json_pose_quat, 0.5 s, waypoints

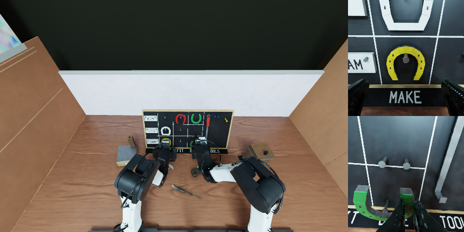R 436 -64 104, 93 -1 -37, 3 -100 9, 11. L 432 141 77, 94 0 -34, -1 -100 -1, 83. Camera -44 65 849, 69 3 -72, 2 -100 -2
{"right": {"position": [0.436, -0.064, 0.104], "rotation": [0.027, 0.828, 0.036, 0.559], "gripper": 0.011}, "left": {"position": [0.432, 0.141, 0.077], "rotation": [0.002, -0.818, 0.006, -0.576], "gripper": 0.083}}

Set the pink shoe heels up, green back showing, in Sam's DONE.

{"right": {"position": [0.442, -0.067, 0.104], "rotation": [0.033, 0.825, 0.030, 0.563], "gripper": 0.000}, "left": {"position": [0.433, 0.141, 0.077], "rotation": [0.003, -0.818, 0.005, -0.576], "gripper": 0.084}}
